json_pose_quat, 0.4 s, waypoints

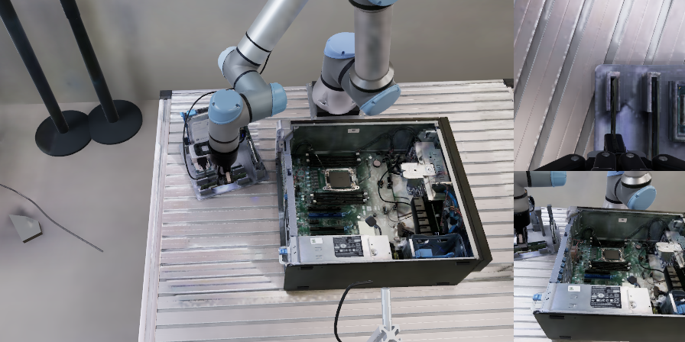R 317 -375 44, 3 -11 -99, -96 -29 0, 2. Camera 1026 -316 1158, -55 3 -83, 6 100 0
{"arm": {"position": [0.317, -0.375, 0.044], "rotation": [0.034, 0.800, -0.597, 0.045], "gripper": 0.002}}

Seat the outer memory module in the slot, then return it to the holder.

{"arm": {"position": [0.317, -0.375, 0.038], "rotation": [0.034, 0.801, -0.597, 0.045], "gripper": 0.000}}
